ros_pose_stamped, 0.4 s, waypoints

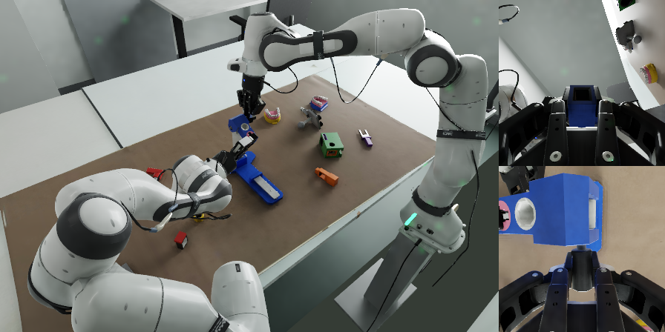R 556 -13 214, -7 19 -98, 100 1 -7, 22. L 471 32 195, 20 -97 12, 45 -2 -89, 32. Camera -175 522 868, 57 -42 -70, -59 -81 0
right_pose: {position: {x: 0.5561, y: -0.0130, z: 0.2139}, orientation: {x: -0.702, y: -0.704, z: -0.045, w: 0.093}}
right_gripper: {position: 0.0221}
left_pose: {position: {x: 0.4709, y: 0.0323, z: 0.1946}, orientation: {x: 0.082, y: 0.660, z: -0.708, w: 0.239}}
left_gripper: {position: 0.0322}

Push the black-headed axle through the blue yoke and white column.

right_pose: {position: {x: 0.5537, y: 0.0066, z: 0.2137}, orientation: {x: -0.697, y: -0.709, z: -0.050, w: 0.098}}
right_gripper: {position: 0.0003}
left_gripper: {position: 0.0000}
